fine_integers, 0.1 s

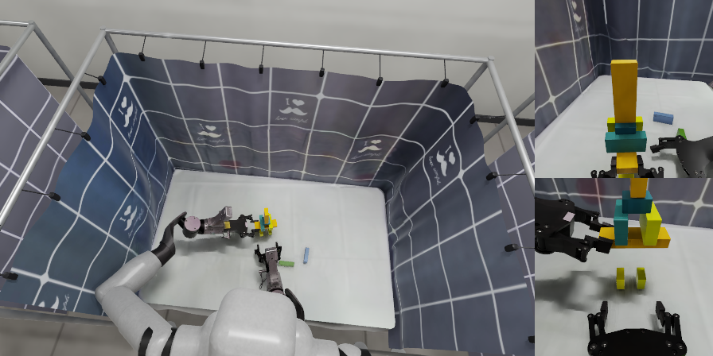R 376 -3 32, 89 22 -41, 24 -97 0, 71. L 436 55 109, 23 -91 -34, -97 -25 0, 30. Camera 40 -15 1272, 47 3 -88, 10 -99 2
37596,-313,3249,-25125,-3054,-16262,7060,43629,5475,10863,16775,-12997,11708,2967

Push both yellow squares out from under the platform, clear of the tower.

38573,-114,3015,-24901,-3041,-16615,7060,43635,5477,10865,16773,-12994,11723,0
